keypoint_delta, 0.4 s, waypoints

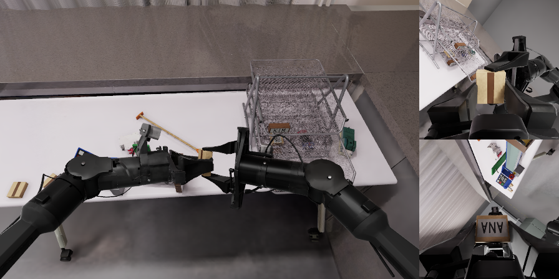R 3 453 259, -88 32 36, -7 65 -76, 51. L -9 452 257, 93 26 27, 38 -68 -63, 42. Camera 773, 1 82 58, 100 -1 0

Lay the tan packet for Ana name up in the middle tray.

R500501499499504495500495505 L500500500507488488494512511
